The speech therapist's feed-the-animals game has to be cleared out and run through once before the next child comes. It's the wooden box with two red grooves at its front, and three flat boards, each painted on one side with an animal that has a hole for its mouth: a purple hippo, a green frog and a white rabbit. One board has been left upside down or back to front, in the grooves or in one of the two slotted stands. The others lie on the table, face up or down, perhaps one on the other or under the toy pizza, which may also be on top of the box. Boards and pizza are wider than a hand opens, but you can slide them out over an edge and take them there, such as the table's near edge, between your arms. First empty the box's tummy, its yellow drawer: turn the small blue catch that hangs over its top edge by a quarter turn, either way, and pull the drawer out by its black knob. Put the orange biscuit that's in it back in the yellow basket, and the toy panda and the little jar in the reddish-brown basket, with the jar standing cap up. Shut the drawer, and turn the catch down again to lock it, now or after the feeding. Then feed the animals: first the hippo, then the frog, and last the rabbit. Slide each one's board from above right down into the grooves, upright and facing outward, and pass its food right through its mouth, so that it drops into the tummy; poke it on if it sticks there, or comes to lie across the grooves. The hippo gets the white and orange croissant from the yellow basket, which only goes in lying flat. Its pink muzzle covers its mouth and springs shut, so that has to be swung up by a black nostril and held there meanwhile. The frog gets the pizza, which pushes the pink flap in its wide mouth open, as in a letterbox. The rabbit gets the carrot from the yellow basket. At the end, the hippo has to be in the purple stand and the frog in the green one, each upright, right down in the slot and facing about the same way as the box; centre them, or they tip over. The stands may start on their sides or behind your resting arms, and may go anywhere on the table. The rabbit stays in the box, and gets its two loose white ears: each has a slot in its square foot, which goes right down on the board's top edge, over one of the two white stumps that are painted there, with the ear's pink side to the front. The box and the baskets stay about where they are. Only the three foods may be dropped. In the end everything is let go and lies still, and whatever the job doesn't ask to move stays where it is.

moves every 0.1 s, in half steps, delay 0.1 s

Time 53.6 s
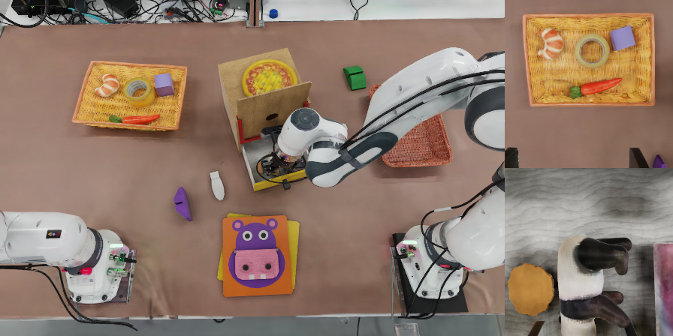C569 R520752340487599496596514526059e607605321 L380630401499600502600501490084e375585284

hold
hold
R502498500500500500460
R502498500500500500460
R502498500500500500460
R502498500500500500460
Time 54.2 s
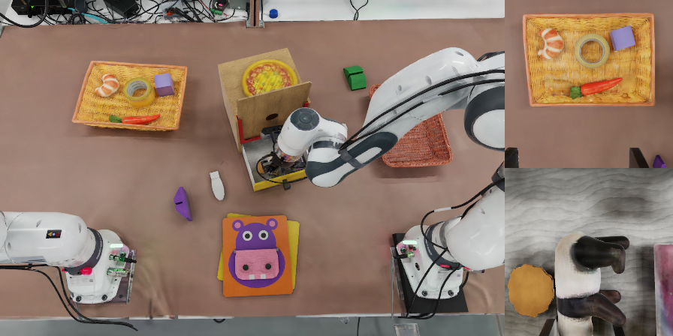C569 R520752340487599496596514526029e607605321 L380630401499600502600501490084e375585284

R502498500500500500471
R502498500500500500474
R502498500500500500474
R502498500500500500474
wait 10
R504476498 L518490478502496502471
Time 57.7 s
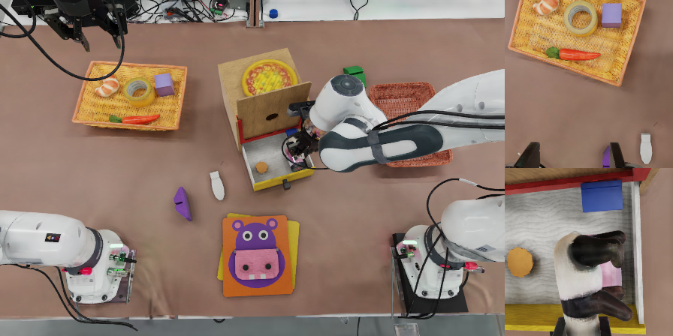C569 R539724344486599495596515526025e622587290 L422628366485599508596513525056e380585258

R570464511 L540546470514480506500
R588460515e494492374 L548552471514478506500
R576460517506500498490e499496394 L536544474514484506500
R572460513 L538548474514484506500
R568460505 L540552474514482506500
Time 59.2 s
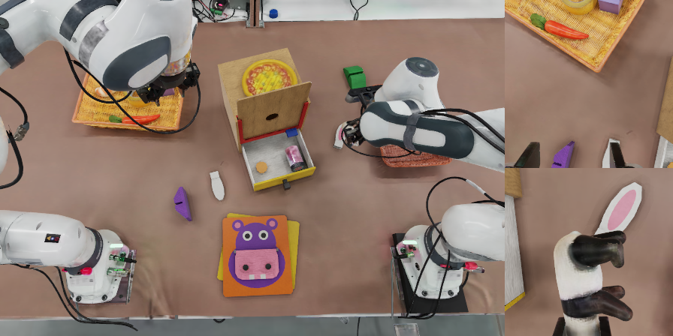C569 R584719353490599496596511525025e623586264 L451656352475596516585514551056e385586255

R558482503502500508490 L544560503508488502500
R564484505502498508490 L548562505508486502500
R574488509502498508490 L554570503508486502500
R558486507500498508490 L546558503506488502500
R562490509500498506490 L548562503506488500500
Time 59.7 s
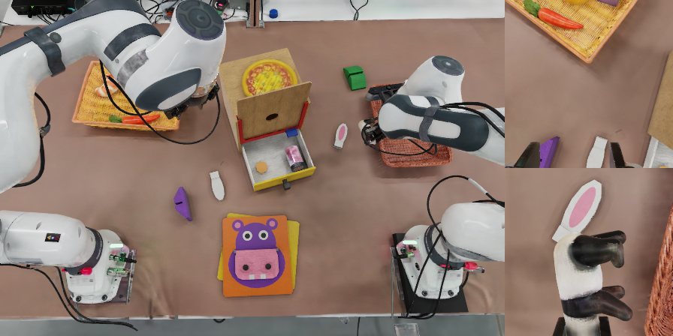C569 R598720355489599496596511524025e624586263 L461667350472595517581514556056e388585261

R564494509502498506490 L552564503506488500500
R576500511502496506490 L558570503508488500500
R562498509502496504490 L550558503506490500500
R566504513 L556560501504490498500
R568512517502496502490 L560562503504488498500
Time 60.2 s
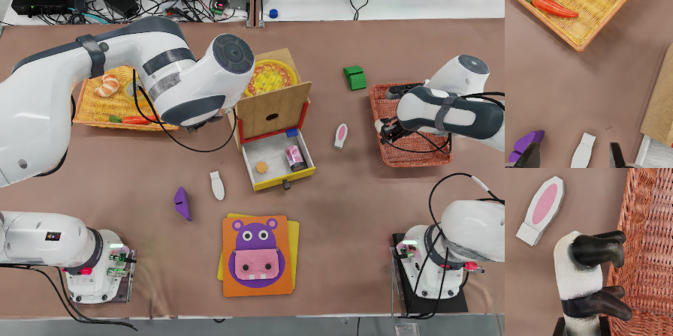C569 R612722356488599495596513523025e625585265 L468678348469593519578513561056e390585272

R576520521502494502490 L568566503504488496500
R560518519502496504490 L562554501500490496500
R560528521502496506490 L568558499500490494500
R562534523500496506490 L570562499500490496500
R572542525500496504490 L578570493502490496500
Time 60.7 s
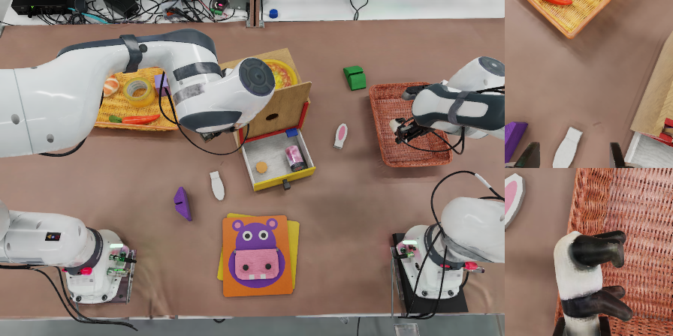C569 R625725358489599497596512524025e626585269 L476689348468592521575510566056e393588288

R558536523500496504490 L566560489500490496500
R558540523500496506490 L564562489498490498500
R560544527500496506490 L562564493500488500500
R570548531500496504490 L566568495502488500500
R556540531500496504490 L556556495502490502500
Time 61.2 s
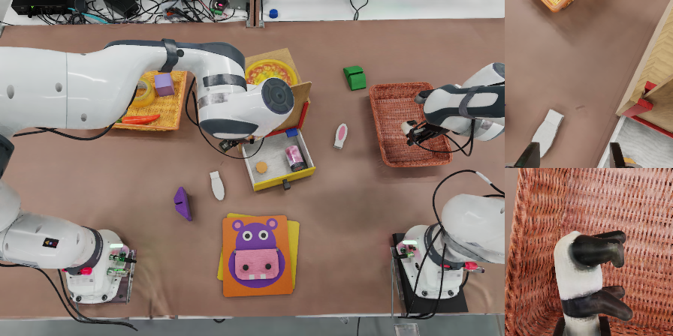C569 R639732359489599497596511524025e631584279 L487700346469593521572508569056e399594303

R536550528500496506490 L558560493502490502500
R518558526500496506490 L560562495502490502500
R510568524500496506490 L566568495504488502500
R504558522498496504490 L554554495504490502500
R504552522 L556560493504490502500
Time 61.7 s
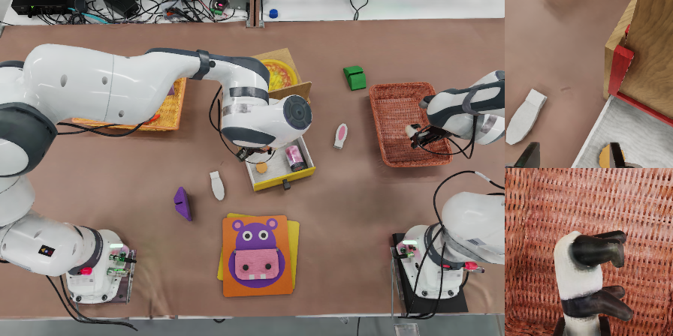C569 R644742360488599497596512524025e637585291 L497712344468593521569507572056e408602311

R504548522 L558562495504490502500
R504544522 L562564495504488502500
R504536518 L552556497504490504500
R504530516 L550552497504490504500
R504522516 L544546499504492502500
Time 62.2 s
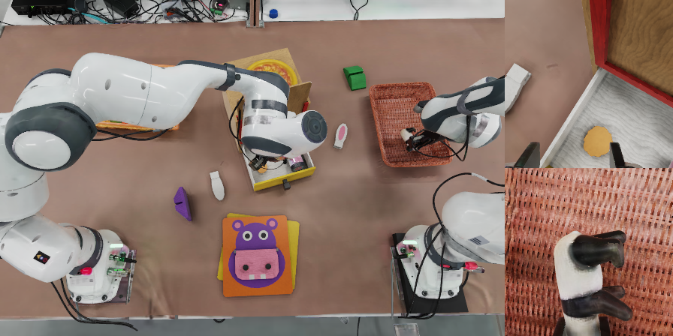C569 R644748361488599496596513525025e641587299 L505722342467592521566507575056e416610315

R506516516 L540538498504492502500
R506514516 L534532498504492502500
R506512516 L528526500504494502500
R506512516 L524522500506494502500
R506512516 L522520500506494502500
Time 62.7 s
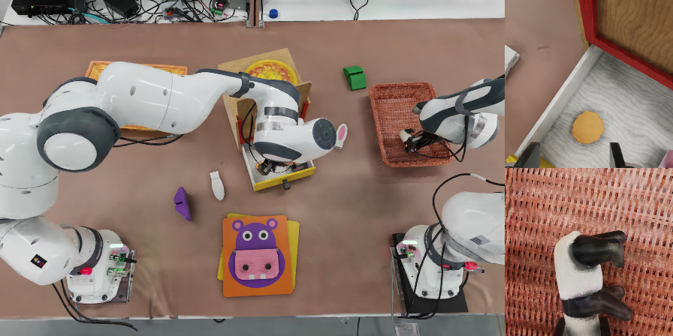C569 R643750361487599496596513525025e642588302 L511729342467592520564506577056e423617317

R506512514 L520518500506494502500
R506512514 L520516500504494502500
R506512514 L518516500504496502500
R506512514 L516514500504496502500
R506510514 L512510500504496502500e520514490
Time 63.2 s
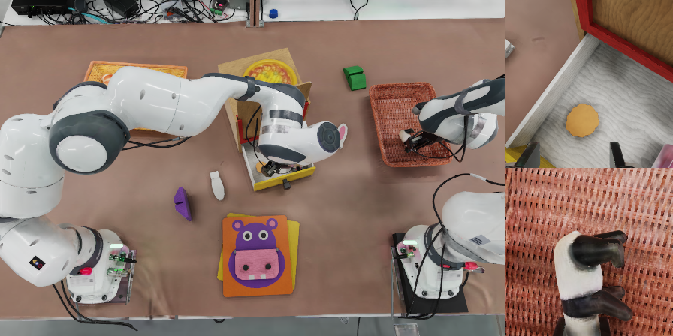C569 R644750361487599496596513525025e643589303 L513731341467592520563506577056e425620317

R504510514 L508506500504496502500e516510490
R502508510 L506504500
R498504506 L506502496
R496502502 L506500496
R496498500 L504500496
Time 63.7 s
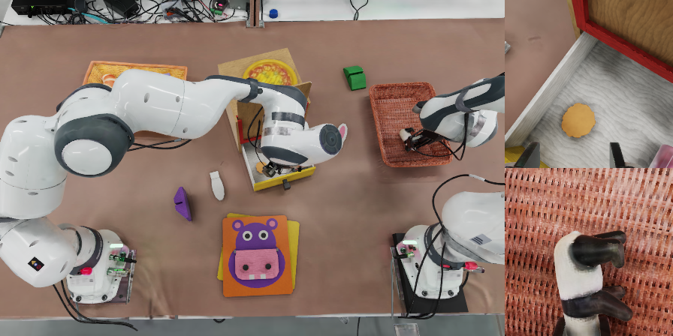C569 R645752363487599496596514525025e644590305 L514732342466591522563505578056e427621316

R496496498 L502502496
R498496498 L500502496
R500496498 L500504496
R502496498
R502496498
